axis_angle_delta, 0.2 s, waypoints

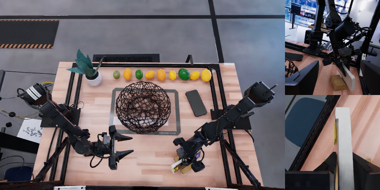R -253 -180 96, -53 35 -77, 81 46 -35, 13. L -194 68 262, 12 -99 -1, -96 -12 25, 52. Camera -308 14 1038, 41 1 -91, 1 -100 0

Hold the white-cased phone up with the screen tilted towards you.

right position: 1.2 1.3 3.5; rotation: 0.60 0.08 -0.80 1.7; gripper: 0.0
left position: 0.0 0.0 0.0; gripper: 5.2
